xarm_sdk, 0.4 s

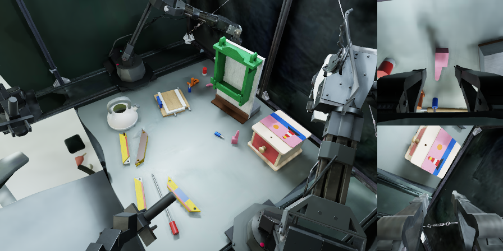R 188 -325 359, 37 26 -89, 72 52 46, 29. L 328 188 54, -27 4 -96, -12 -99 0, 40. Camera -311 -529 794, 35 55 -76, 84 -55 -1
right.set_servo_cartesian([188.1, -325.4, 358.6, 152.8, 0.3, 125.4])
right.set_gripper_position(405)
left.set_servo_cartesian([328.3, 188.2, 53.9, -179.8, 15.6, -6.7])
left.set_gripper_position(544)

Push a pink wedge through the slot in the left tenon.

right.set_servo_cartesian([187.9, -325.2, 358.7, 152.8, 0.2, 125.6])
right.set_gripper_position(415)
left.set_servo_cartesian([331.4, 180.3, 53.2, -180.5, 15.6, -8.2])
left.set_gripper_position(554)
